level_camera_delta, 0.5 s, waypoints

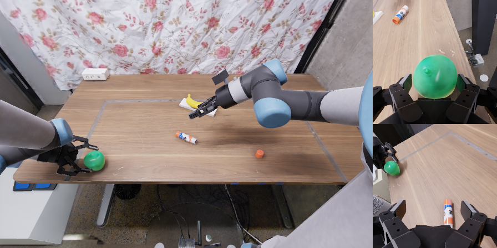R 33 445 470, -76 64 12, 41 32 85, 85. L -359 578 349, 75 64 14, -10 32 -94, 72. Camera 627, 0 74 68, 100 0 0

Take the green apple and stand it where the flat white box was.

R500500500500500500499 L500478500500500500454
